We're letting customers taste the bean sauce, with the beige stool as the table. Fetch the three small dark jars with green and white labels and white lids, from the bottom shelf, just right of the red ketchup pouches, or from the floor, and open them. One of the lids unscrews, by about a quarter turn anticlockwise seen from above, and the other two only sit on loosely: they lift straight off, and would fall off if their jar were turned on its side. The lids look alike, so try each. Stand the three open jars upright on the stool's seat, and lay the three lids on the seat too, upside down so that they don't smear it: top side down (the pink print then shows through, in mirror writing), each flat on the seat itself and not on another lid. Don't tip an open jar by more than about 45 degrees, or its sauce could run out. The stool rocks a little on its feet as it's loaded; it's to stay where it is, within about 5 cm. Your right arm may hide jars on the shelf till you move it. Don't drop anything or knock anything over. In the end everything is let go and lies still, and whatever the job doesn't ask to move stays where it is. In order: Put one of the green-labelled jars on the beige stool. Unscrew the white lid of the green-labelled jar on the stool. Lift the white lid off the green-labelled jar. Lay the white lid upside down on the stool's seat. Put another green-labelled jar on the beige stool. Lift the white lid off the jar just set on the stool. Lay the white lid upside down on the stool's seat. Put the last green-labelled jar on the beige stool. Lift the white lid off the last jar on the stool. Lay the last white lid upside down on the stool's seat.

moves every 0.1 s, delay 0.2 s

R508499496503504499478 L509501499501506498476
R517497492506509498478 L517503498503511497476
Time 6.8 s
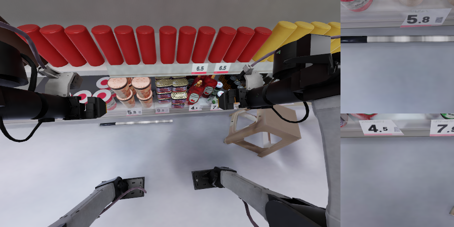C561 R566578307496589545600499509094 L431575297499588548600498507094

R527493487510514496490 L528504497505518495488
R534488483513518495500 L537500496508524493500
R537488482513520494500 L543497495510528492500
R538489482513521494500 L545497496511530492500
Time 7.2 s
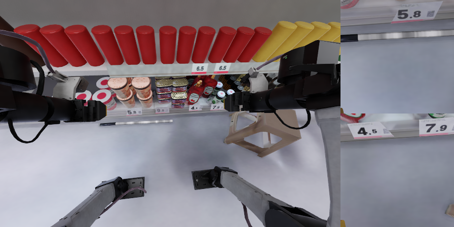C561 R571579305502587550600497501073 L435578296505588547600494500071

R538491482513521494500 L546498496511530492500
R539492481512521495500 L547498495510530491500
R538491480512521495500 L547498494510530491500
R537491481512521495500 L546497494511530491500
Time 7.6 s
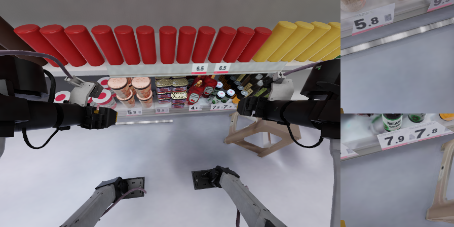C561 R583576300519577560597492479073 L447580295525584549596487474071

R537492481513520495500 L546496494512530490500
R537492481513520495500 L546496493512530490500
R536492480513520496500 L546496492511530490500
R534492481513519496500 L545496491511530490500
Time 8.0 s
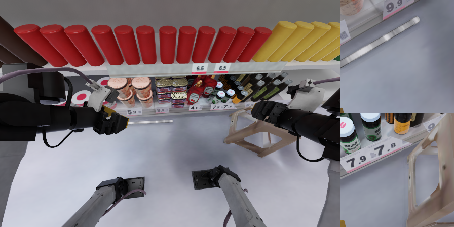C561 R596573294538567564590490457073 L459582294544578544584482449071

R533492481513519496500 L544496492511530490500
R533492481513519496500 L544497492511530489500
R533493481513519497500 L544498492510529489500
R533494481513519497500 L543499492509529489500
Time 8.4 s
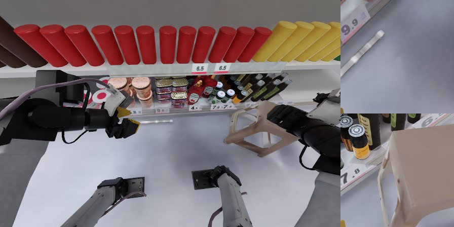C561 R609571288557553562577491437073 L472583292561571535565480426071

R520495487510512499500 L543499492509529488500
R508497493506507500500 L542499492509529488500
R502496497504503500500 L542499491509529488500
R501495498503502500500 L541499490510529488500
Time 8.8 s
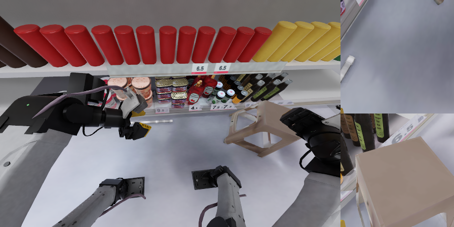C561 R618570283569545557565496424073 L484585290575563520540481411071

R501495498503502499500 L541498490510528488500
R501495498503501499500 L540498490509528487500
R501496498 L528496493507520489500
L525493495508519489500
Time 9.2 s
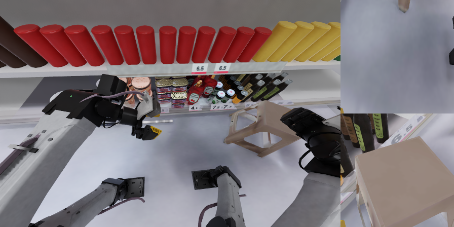C561 R618569283569544557564498423073 L496588288583556501513484402071

L525489495509518489500
L527489495509518489500
L520488496508513491500
L517486497507512491500
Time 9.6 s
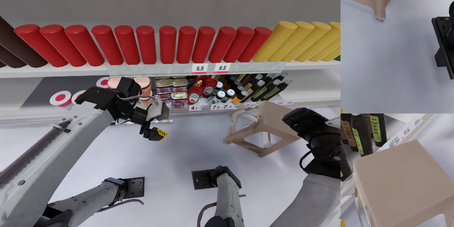C561 R618569283570543556563498422073 L503590286585552487494486401071

L516486498507511491500
L516488498506511491500
L515488497506510492500
L515487498506509492500
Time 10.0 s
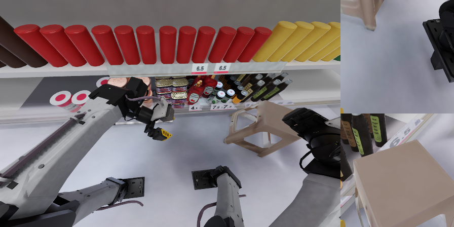C561 R618569283570543557563499423073 L508591286585549481483490402071

L515487498506509492500
L514488498505509492500
L511489499504507493500
L508488499504505493500
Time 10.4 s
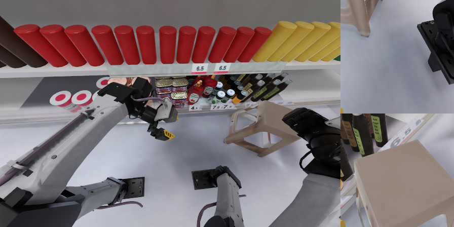C561 R618569283570543557563499423073 L511591285584548475476493403071

L507487499503504494500
L506487499503503494500
L506487500503503494500
L506488499502503494500
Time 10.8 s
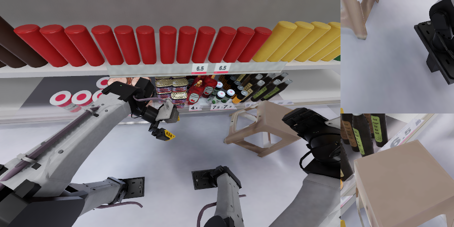C561 R618569283570543557563499423073 L511591285584547473473494404071

L505490500502502495500
L503494499501501497500
L502497500
hold
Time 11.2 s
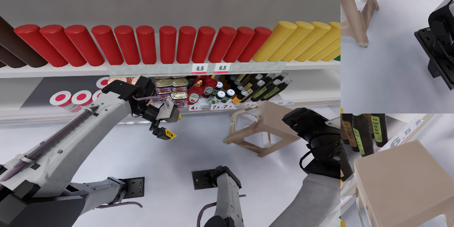C561 R618569283570543557563499423073 L513589285585544473471497404071

hold
hold
hold
R496506507500498500500
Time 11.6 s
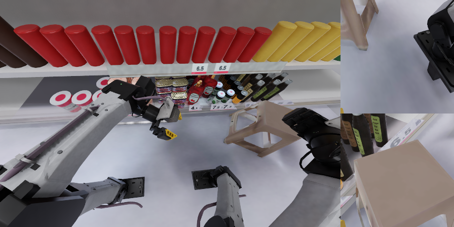C561 R618569283570543557563499423073 L513588285586543472470497405071

R492512514500496500500
R488519522500494500500
R485523526500492500500
R484525527500493500500
R484526526500493501500
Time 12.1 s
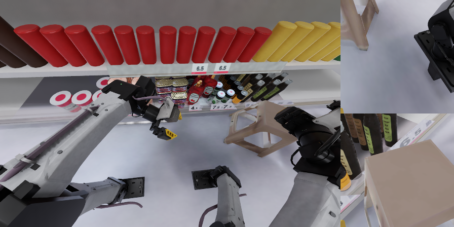C561 R616573288567542562568498427073 L513588285586543472470497405071

R484525526500493501500
R484525526501493501500
R484526528500493500500
R484529528499493501500
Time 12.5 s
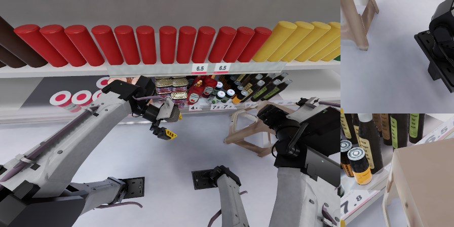C561 R611581297560540569576499435073 L513588285586543472471497404071

R485531528499493501500
R485531528499493501500
R484531528498492501500
R483530528498492501500
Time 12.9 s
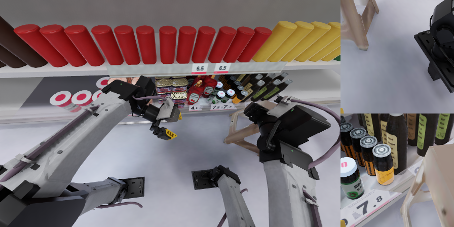C561 R605589307553538576582499443073 L513588285586543472471497404071

R482530528498492501500
R481530528499491501500
R481531528498491501500
R480531528498491501500
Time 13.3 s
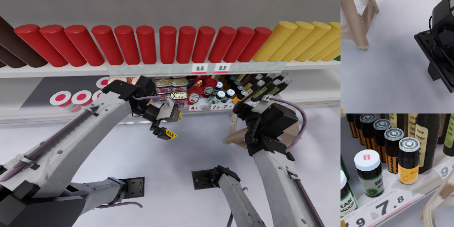C561 R601598317545537581588499452073 L513588285586543472471497404071

R479531529498490501500
R479531528498489500500
R483524518497492500500
R483522517497492500500
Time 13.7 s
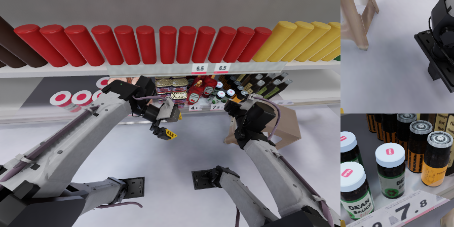C561 R596606327538536585591499459073 L513588285586543472471497404071

R483518518499492500500
R483520519498492500500
R485518513497493500500
R487515511498494500500
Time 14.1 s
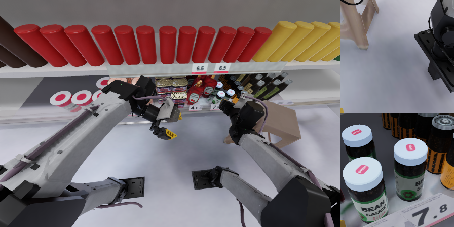C561 R593612332533535588594500465073 L513588285586543472471497404071

R487512511499494499500
R487514510498494499500
R487514509497494500500
R488512508497495500500
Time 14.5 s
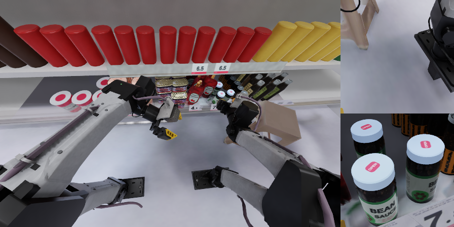C561 R592615336529535589595500469073 L513588285586543472471497404071

R488510509498495499500
R488508510499495499500
R489508509499495499500
R490506507499496499500
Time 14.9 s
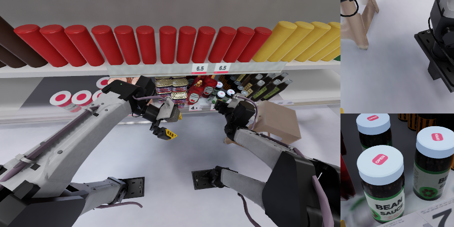C561 R590618337527536589596499471073 L513588285586543472471497404071

R491504506499496499500
R492503505499497500500
R492503504499497500500
R493502504499497500500
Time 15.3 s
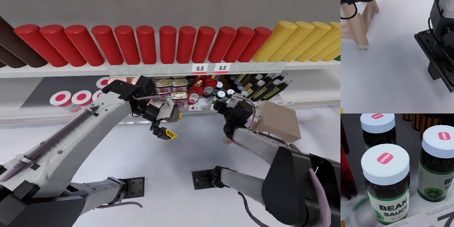C561 R589619338526536590596499473073 L513588285586543472471497404071

R493502504499497500500
R494502504
R496500503
R498498503
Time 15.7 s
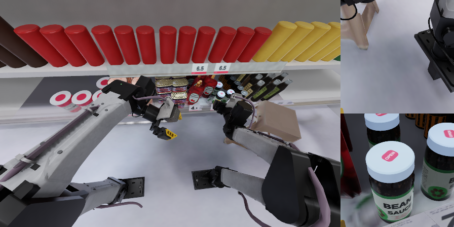C561 R588619339524537590597499474073 L513588285586543472471497404071

R500497502
R500497502
R501497502
R501497502
R501497502
hold
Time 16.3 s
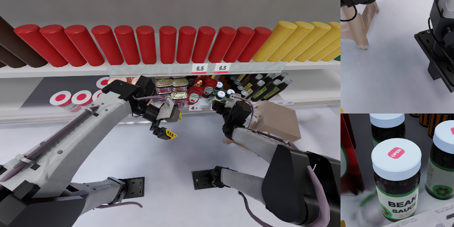C561 R587620339523537590597499476073 L513588285586543472471497404071

hold
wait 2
R500505505
R500510511500502500500
R500514516
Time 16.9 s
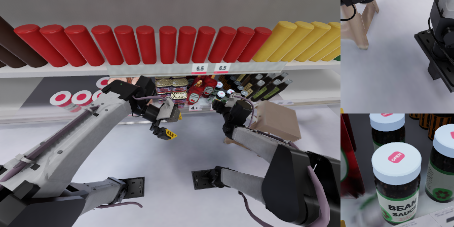C561 R587619340523537590597499476073 L513588285586543472471497404071

R500514517501503499500
R503513517501505499500
R504513517501505500500
R507512517501505500500
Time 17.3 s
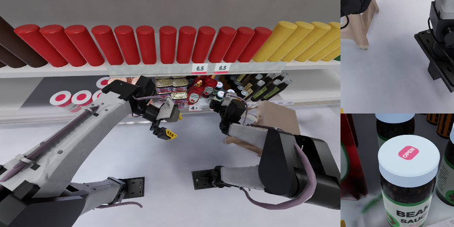C561 R586625345522538590597498477073 L513588285586543472471497404071

R508511517501505500500
R507506511502504501500
R506505510502504501500
R506504511502503501500
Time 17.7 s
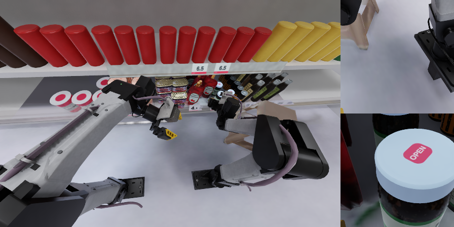C561 R587630351524538589597497475073 L513588285586543472471497404071

R507506512502503501500
R506504507501503501500
R505503505501503501500
R505501505502503501500
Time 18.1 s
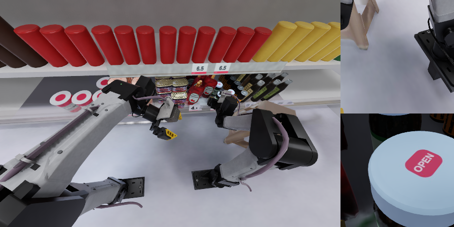C561 R588632355524538589597497475073 L513588285586543472471497404071

R506504506501503501500
R506505506501503501500
R506504506501503501500
R506502504501503501500
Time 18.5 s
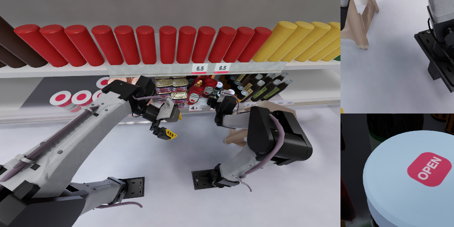C561 R588634357524538589597497475073 L513588285586543472471497404071

R505500502502503501500
R505499501502503501500
R505500500501503501500
R505500499501503501500
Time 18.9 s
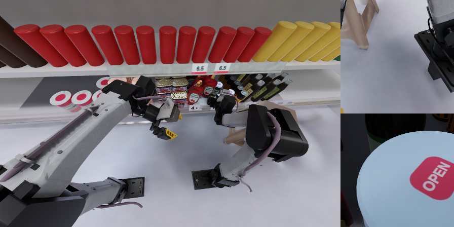C561 R589635359524538589597497475073 L513588285586543472471497404071

R505499499501503501500
R504500499501503501500
R504500499
R503501499
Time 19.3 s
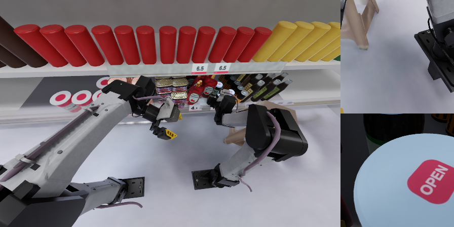C561 R589634359525537589597497474073 L513588285586543472471497404071

R502501499
hold
hold
hold
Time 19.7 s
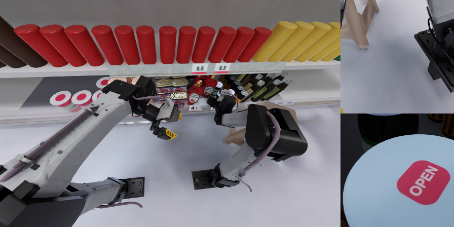C561 R590634359526537589596498473073 L513588285586543472471497404071

R499501499500500500462
R499501499500500500462
R499502499500500500483
R499502499499499500491
R499502499499499500491
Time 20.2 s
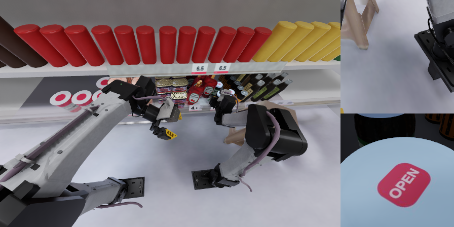C561 R590634359527536589596498472044 L513588285586543472471497404071

R498501499499499500491
R498492499
R499482499
R499468496
R498455495
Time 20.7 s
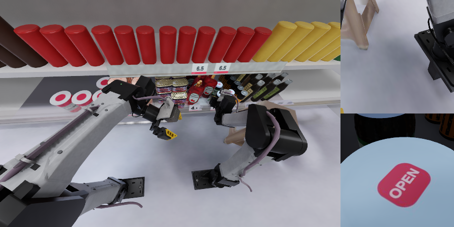C561 R590634359527537589596498472044 L513588285586543472471497404071

R496451487505499499490
R494447480509499498490
R491453470510500498490
R491469460506501498490
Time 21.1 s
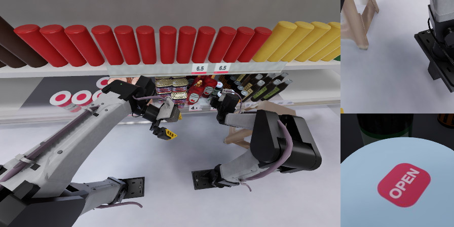C561 R588630354525544586596498473044 L513588285586543472471497404071

R490479461505500498490
R488479462505499498490
R482475466506494498490
R477473469507489498490
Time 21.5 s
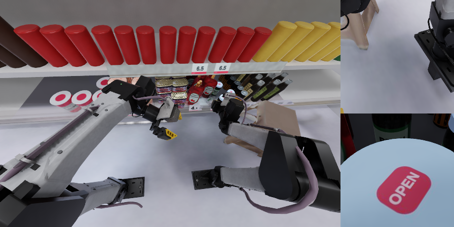C561 R585626341525542587596498473044 L513588285586543472471497404071

R471473472507482499490
R465475474506476499490
R462476475506472499490
R462476475507471498490
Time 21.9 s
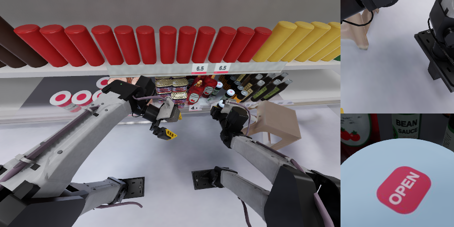C561 R579623330516542589598500483044 L513588285586543472471497404071

R462476475508471498490
R460477474508470498490
R460478473507469498490
R459478472508469498490
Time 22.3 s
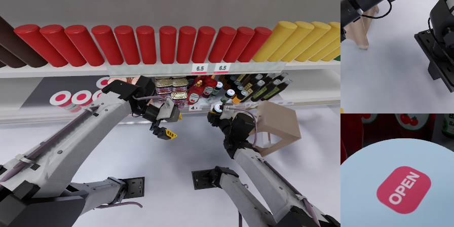C561 R568620321492542590600502508044 L513588285586543472471497404071

R459478472509468499490
R459478471509468499490
R459479470508468499490
R459475470510468499490
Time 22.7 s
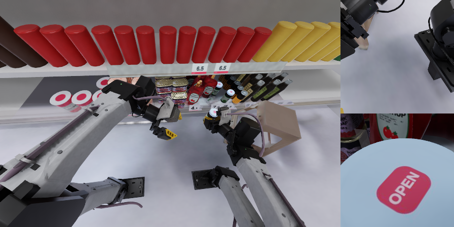C561 R558618312467543584594504534044 L513588285586543472471497404071

R461469472513468499490
R462464474515468499490
R462461475516468500490
R461462474516468500490
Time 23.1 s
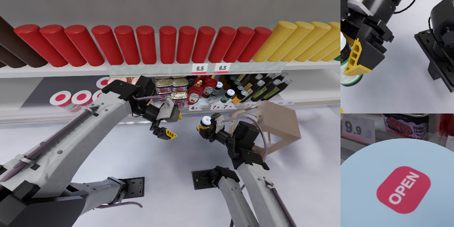C561 R547620301444545570581510558044 L513588285586543472471497404071

R460464472516467501490
R460465471516467502490
R471467481516475502490
R474468483515478503490
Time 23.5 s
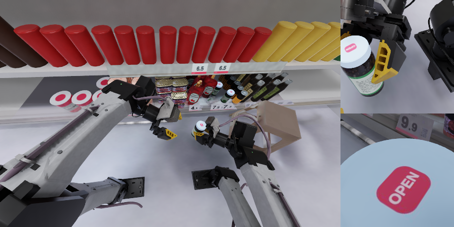C561 R537617292427544553562510578044 L513588285586543472471497404071

R475472484512480504490
R474474482510480504490
R480475487509484505490
R482475492509488505490
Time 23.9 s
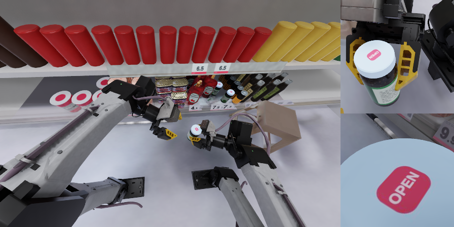C561 R529614286418542540546505589044 L513588285586543472471497404071

R482476495508490505490
R482477496507491505490
R484480496505493505490
R486481497504495505490
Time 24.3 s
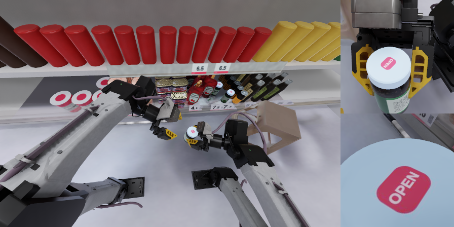C561 R525612284414540533536502593044 L513588285586543472471497404071

R487483496503495505490
R487486495502496504490
R489487495501496504490
R492489495501497504490
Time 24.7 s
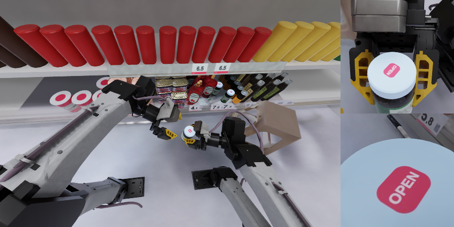C561 R521610284413539530533500594044 L513588285586543472471497404071

R495490495501497504490
R495490495502497504490
R495490494502496503490
R495490494502496503490
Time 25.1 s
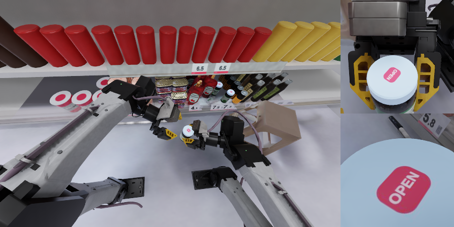C561 R520610284413539530533502594044 L513588285586543472471497404071

R496491495503497503490
R497491496502497503490
R498493497501498502490
R499496499
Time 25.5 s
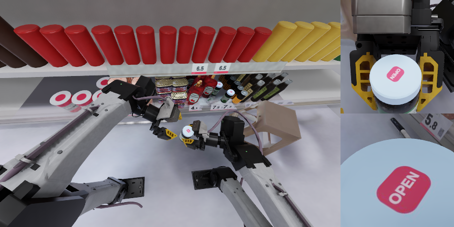C561 R519609284412537529532501595044 L513588285586543472471497404071

R499497500
R500497500
R500498501
R500498501
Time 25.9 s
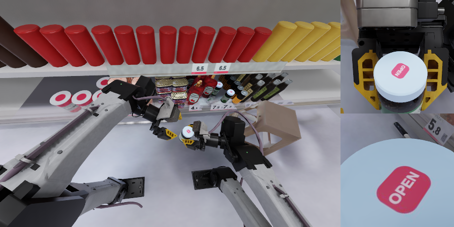C561 R519608283411536528530501595044 L513588285586543472471497404071

R500498501
R500498501
R500498501
R500498501
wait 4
L506502498500504500500
L511504496500507500500
L517507496500511500500
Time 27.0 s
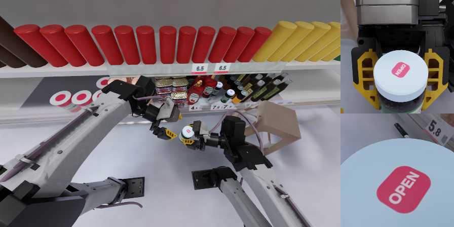C561 R519607283411536528530501595044 L513588285586543472471497404071

L520511498500513500500
L520513500501513499500
L518511500502511498500
L515508501503509498500
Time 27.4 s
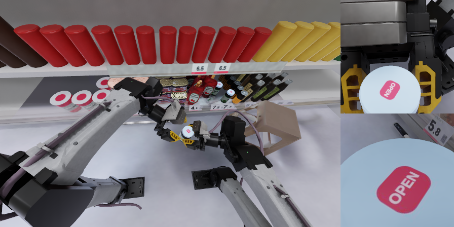C561 R519607283411536528530500595044 L518589282582544463461495408071

L510506502502507498500
L509506502501506499500
L509507502500506499500
L511508502500506499500
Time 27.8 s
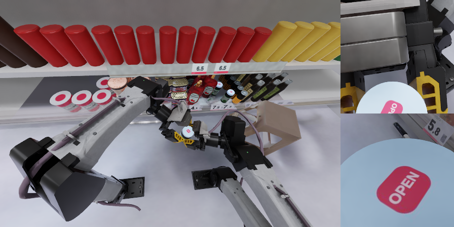C561 R519608283411536528530500595044 L522590281579544456453497412071

L511509502500506499500
L511508502500506499500
L508507502500505499500
L506506503500503499500
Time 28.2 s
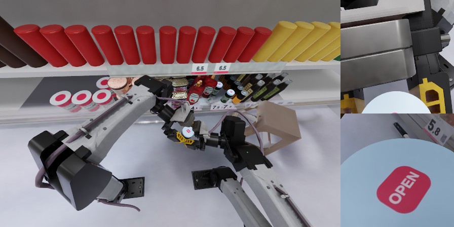C561 R519608283411536528530500595044 L524591280576544452448497414071

L504506503
L503506503
L503506504
L503506504
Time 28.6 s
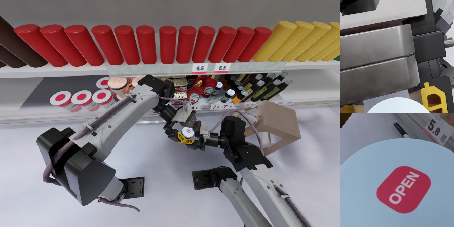C561 R519608283411536528530500595044 L525591280575544451446497416071

L503505503
L502502501
hold
hold
